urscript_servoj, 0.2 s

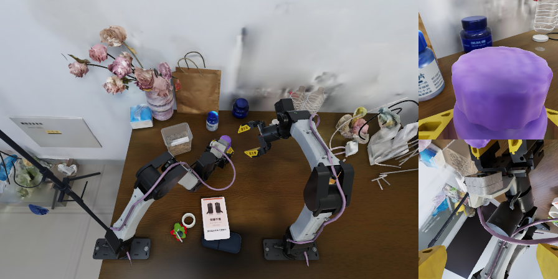R joints 6 102 88 -65 -55 65, 343 -135 220, 3 83 -56, -78 -33 -53, 73. L joints -47 134 62 61 -16 0, 420 -71 58, 85 -50 -18, -52 -85 -4, 58. Camera -141 16 977, 54 -2 -84, 0 -100 3
servoj([0.1073, 1.7733, 1.5389, -1.1261, -0.9609, 1.1260]) # right
rq_move(57) # right
servoj([-0.8159, 2.3318, 1.0804, 1.0644, -0.2748, -0.0071]) # left
rq_move(99) # left

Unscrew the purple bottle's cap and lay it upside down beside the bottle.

servoj([0.1353, 1.8086, 1.5294, -1.0819, -1.0539, 1.2666]) # right
rq_move(60) # right
servoj([-0.8671, 2.1672, 0.9043, 1.1836, -0.4203, -0.0343]) # left
rq_move(209) # left
